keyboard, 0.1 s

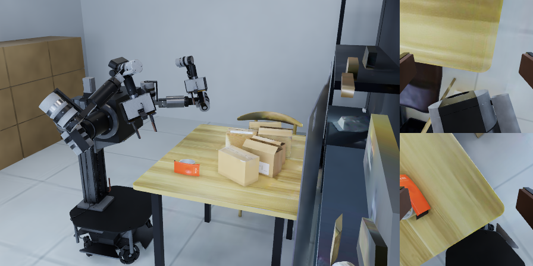R -238 545 1499, 30 95 -9, -82 21 -52, 74. L -3 640 2376, 19 98 -9, -95 21 25, 74. Base. Head 0 28. Camera 828, 0 34 94, 100 0 0

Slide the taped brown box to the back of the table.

B 5 -1 0.2
